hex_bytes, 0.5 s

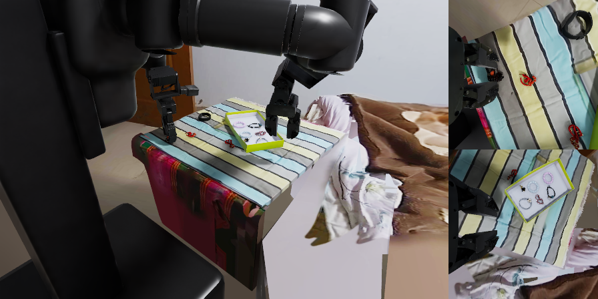R 194 506 889, 11 94 32, 94 0 -34, 34. L -215 610 1048, 0 100 0, 43 0 -90, 33. Camera 622, 0 54 84, 100 0 0

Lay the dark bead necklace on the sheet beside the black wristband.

80080080080080080093581D7E768E8078037FDFFF
